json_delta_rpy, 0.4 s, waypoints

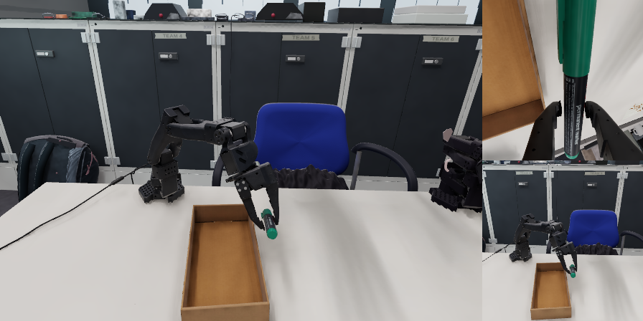R 226 221 90, 36 37 -86, -7 93 37, 16. Camera 640 161 387, -91 5 -41, 5 100 1

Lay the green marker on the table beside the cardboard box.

{"arm": {"position": {"x": -17.1, "y": 41.5, "z": -21.6}, "rotation": {"roll": 5.9, "pitch": 6.4, "yaw": -8.3}, "grip": 0.10}}
